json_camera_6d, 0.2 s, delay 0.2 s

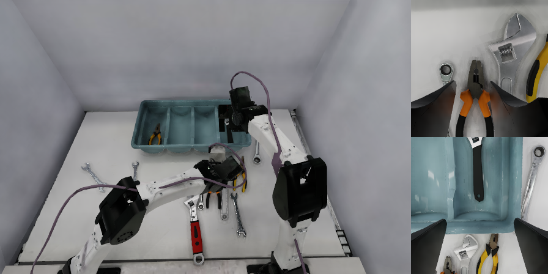R 122 -40 840, -1 -8 100, 100 -2 1, 92. L 31 170 836, 0 -6 100, 100 3 0, 47. Camera 799, 0 -62 -79
{"right": {"position": [0.122, -0.040, 0.840], "rotation": [-0.015, -0.997, -0.079, 1.000, -0.016, 0.010], "gripper": 0.092}, "left": {"position": [0.031, 0.170, 0.836], "rotation": [0.030, -0.998, -0.057, 1.000, 0.030, 0.003], "gripper": 0.047}}

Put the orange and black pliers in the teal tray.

{"right": {"position": [0.122, -0.040, 0.840], "rotation": [-0.016, -0.997, -0.079, 1.000, -0.017, 0.010], "gripper": 0.093}, "left": {"position": [0.037, 0.177, 0.849], "rotation": [0.045, -0.998, -0.044, 0.998, 0.047, -0.030], "gripper": 0.047}}
